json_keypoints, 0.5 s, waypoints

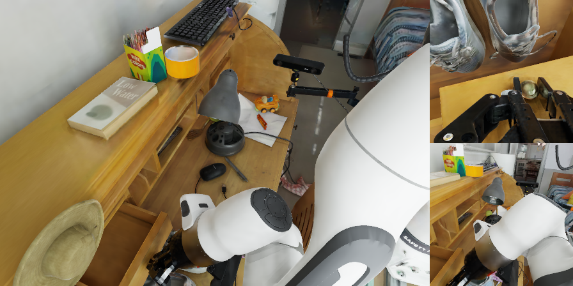R 535 348 194, 57 28 -77, -8 96 28, 24. Camera 341 440 776, 30 -61 -74, -90 -44 0
{"arm": {"points": [466.0, 315.0, 286.1, 536.6, 327.2, 187.3, 533.0, 369.5, 199.9]}}

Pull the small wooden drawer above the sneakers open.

{"arm": {"points": [424.9, 312.0, 287.0, 493.0, 336.6, 190.8, 491.2, 355.9, 196.6]}}
